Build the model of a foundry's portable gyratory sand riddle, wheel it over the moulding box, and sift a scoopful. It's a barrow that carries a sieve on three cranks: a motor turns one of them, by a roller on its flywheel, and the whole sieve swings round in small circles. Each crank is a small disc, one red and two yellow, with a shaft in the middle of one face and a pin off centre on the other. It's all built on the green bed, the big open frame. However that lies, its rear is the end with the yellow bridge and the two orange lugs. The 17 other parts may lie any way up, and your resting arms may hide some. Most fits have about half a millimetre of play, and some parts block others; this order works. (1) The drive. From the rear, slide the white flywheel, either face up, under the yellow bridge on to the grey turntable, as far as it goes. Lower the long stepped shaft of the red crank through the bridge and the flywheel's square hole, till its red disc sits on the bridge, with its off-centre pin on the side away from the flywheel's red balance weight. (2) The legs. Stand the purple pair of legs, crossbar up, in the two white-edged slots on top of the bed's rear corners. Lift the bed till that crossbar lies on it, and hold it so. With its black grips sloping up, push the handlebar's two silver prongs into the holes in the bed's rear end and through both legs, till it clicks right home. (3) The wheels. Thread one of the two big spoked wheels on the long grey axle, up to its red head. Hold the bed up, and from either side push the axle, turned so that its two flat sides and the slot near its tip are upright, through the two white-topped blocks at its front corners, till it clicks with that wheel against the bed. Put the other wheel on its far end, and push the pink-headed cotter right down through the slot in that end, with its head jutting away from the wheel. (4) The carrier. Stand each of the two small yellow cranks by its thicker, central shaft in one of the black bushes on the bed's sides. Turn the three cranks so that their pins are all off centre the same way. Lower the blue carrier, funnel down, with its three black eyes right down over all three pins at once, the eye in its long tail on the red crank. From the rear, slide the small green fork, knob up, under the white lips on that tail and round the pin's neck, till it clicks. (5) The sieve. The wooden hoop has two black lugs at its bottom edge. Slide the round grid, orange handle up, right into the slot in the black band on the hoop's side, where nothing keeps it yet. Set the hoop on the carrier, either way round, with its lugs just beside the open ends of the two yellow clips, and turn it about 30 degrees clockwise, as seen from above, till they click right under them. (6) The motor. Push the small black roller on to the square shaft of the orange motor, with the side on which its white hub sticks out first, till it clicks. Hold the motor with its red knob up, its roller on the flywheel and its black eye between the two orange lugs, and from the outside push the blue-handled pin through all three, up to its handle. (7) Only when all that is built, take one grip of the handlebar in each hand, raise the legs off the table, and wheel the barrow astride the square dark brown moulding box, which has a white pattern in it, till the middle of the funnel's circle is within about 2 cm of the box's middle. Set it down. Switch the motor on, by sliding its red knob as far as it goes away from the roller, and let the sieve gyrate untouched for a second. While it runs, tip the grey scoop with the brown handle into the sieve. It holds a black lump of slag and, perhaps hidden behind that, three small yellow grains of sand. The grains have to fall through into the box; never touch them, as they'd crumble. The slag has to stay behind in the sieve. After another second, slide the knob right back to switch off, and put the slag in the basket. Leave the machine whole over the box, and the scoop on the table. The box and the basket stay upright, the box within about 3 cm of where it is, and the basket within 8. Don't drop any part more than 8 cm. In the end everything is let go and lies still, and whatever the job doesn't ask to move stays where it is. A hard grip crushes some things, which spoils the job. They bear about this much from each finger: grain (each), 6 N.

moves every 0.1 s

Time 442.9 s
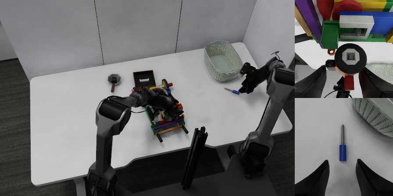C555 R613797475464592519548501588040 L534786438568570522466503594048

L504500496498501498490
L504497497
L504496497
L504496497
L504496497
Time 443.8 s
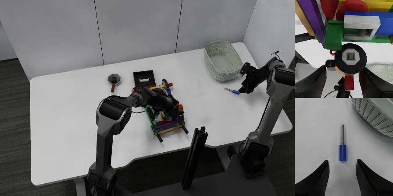C555 R613797475464592519548501588040 L535786437569570521467505594048

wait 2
R497510502501501500500
R493520504
R490526504
R487527503
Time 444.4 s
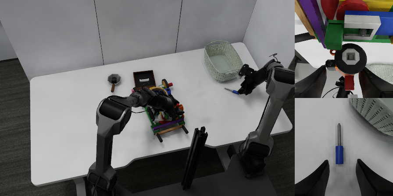C555 R613802476466592521550499587040 L535786437569570520467505594048

R488522502
R489517501
R491512500
R492510499
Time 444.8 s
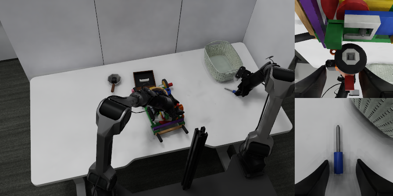C555 R611807478466592521550499587040 L535786437569569520467505594048

R493507497
R494505497
R494504496
R494503497
R494503497
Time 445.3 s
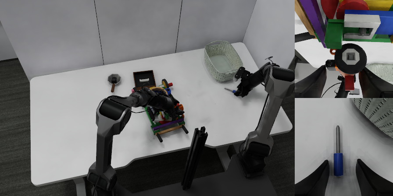C555 R611807478466592521550499587040 L535785437569569521467505594048

R495503497
R496503497
R497502498500500500493
R498501499500500500493
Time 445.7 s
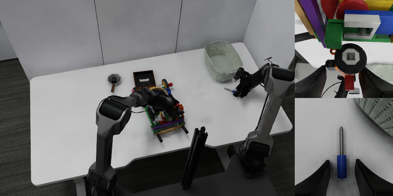C555 R609808477465592520550500587035 L535785437569569521467505594048

hold
hold
hold
hold
R501499500500500500467
